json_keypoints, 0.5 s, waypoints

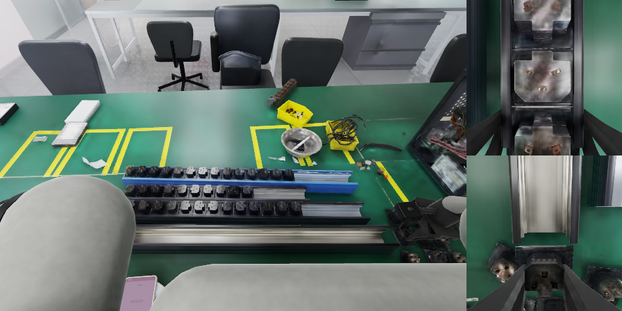R 346 -414 77, 1 27 -96, 100 0 1, 31. L 351 478 48, -1 -43 -90, -100 0 1, 62. Base. Camera 62 60 670, 70 0 -72, 0 -100 0
{"right": {"points": [344.6, -447.2, 192.7, 319.9, -414.3, 77.1, 371.3, -414.6, 77.5]}, "left": {"points": [351.8, 529.7, 156.1, 310.0, 477.7, 48.3, 391.7, 477.4, 47.8]}, "base": [0.0, 0.0, 0.000]}

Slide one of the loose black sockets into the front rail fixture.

{"right": {"points": [346.5, -443.2, 195.7, 337.6, -411.3, 79.9, 357.6, -411.4, 80.1]}, "left": {"points": [352.1, 530.1, 158.1, 331.0, 478.0, 50.1, 372.3, 477.8, 50.0]}}
